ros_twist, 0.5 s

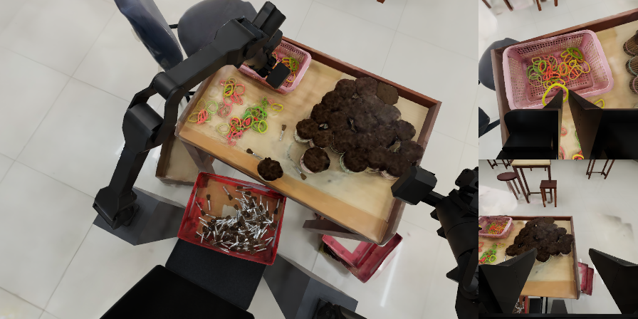R 349 -307 439, 76 -1 -65, 0 -100 1, 86. L 552 136 249, 47 -13 -87, -29 -96 -2, 6. Camera 106 10 921, 22 9 -97, 44 -90 1

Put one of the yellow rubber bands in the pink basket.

right_twist: {linear: {x: 0.000, y: 0.000, z: 0.000}, angular: {x: 0.00, y: 0.00, z: 0.00}}
right_gripper: {position: 0.086}
left_twist: {linear: {x: 0.075, y: 0.071, z: -0.096}, angular: {x: -0.02, y: -0.04, z: 0.18}}
left_gripper: {position: 0.000}
